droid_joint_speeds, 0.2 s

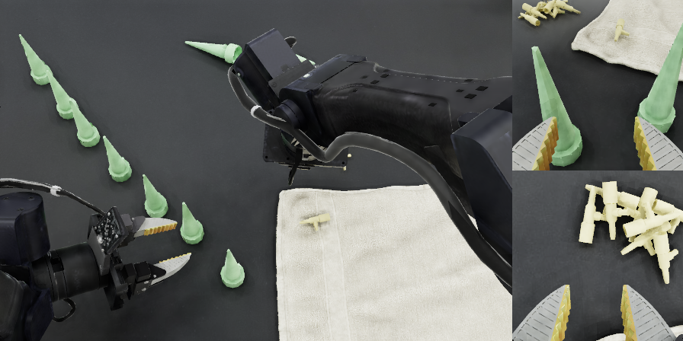R joints 35 114 74 -34 16 40, 378 -71 60, 38 -9 -92, -15 -99 3, 27. L joints 0 107 10 57 58 36, 244 106 62, 36 -87 -33, -93 -38 -1, 41. Camera -15 1 716, 48 0 -88, -4 -100 -2

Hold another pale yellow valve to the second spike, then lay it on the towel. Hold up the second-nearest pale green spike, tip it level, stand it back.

[0.02, 0.02, -0.01, 0.09, 0.06, 0.18, 0.69, 0.12, 0.01, 0.02, 0.02, -0.01, -0.03, 0.52]
